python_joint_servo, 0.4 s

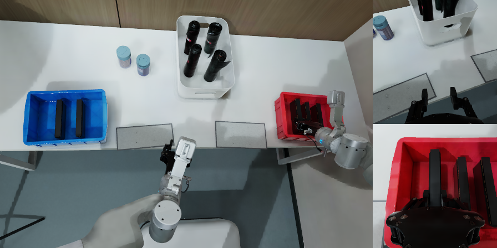R joints 71 56 -98 -77 106 19 -26, 574 -348 69, 61 -2 -79, -4 -100 -1, 20. L joints -54 51 90 -118 -83 4 53, 455 120 135, 80 -19 -57, -24 -97 0, 39. Camera 298 210 875, 29 -15 -94, -2 -99 15
right.servo_j([1.241, 0.973, -1.705, -1.351, 1.852, 0.337, -0.447])
right.gripper.move(0.020)
left.servo_j([-0.941, 0.893, 1.579, -2.052, -1.442, 0.066, 0.922])
left.gripper.move(0.039)

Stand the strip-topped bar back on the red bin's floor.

right.servo_j([1.202, 0.934, -1.720, -1.295, 1.838, 0.301, -0.417])
right.gripper.move(0.009)
left.gripper.move(0.040)
